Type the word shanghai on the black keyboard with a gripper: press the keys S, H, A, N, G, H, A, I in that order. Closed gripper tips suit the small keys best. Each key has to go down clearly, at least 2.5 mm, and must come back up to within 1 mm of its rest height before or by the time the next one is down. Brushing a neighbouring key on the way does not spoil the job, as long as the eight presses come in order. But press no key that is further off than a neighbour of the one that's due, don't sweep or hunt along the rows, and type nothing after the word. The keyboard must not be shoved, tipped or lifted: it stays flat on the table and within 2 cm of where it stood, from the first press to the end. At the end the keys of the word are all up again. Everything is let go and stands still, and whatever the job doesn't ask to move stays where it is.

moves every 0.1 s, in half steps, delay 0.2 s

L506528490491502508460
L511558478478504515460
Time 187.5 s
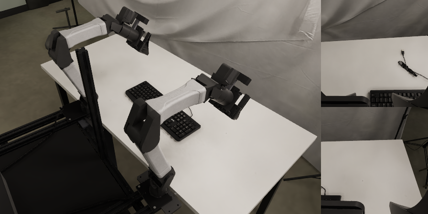C543 R566686447556570545563499422074 L479688559561565545561498421073

L510566476478504517460
L510588465468504525461
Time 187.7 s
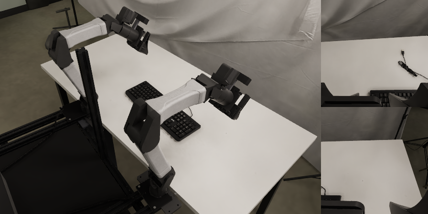C543 R566686447556570545563499422074 L479689559561566545561498421050

L505600451464506530483
L499592453466504529500
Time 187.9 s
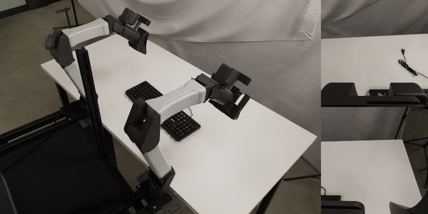C543 R566686447556570545563499422074 L480692559559568543561497421009

L488600447461504533500
L483606441459502537500
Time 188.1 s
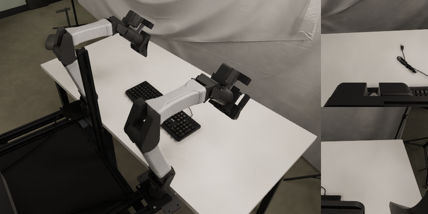C543 R566686447556570545563499422074 L482696557557573538560495420000

L481594446464502534500
L477600439462502538500
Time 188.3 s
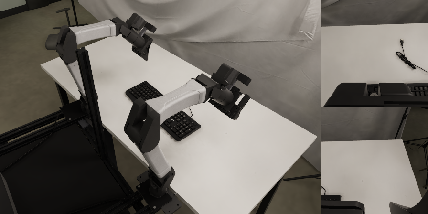C543 R566686447556570545563499422074 L483701555553578534560493420000

L470598439463502539500
L471586445468502537500
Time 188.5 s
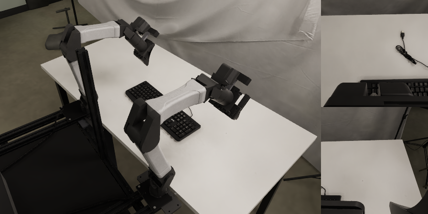C543 R566686447556570545563499422074 L483706553548583528560492421000

L467584445469502538500
L464578449471500537500
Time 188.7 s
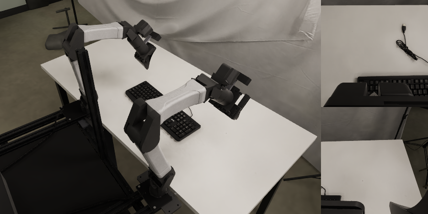C543 R566686447556570545563499422074 L483711551543587524561491421000

L464574452473500538500
L464566456476500534500
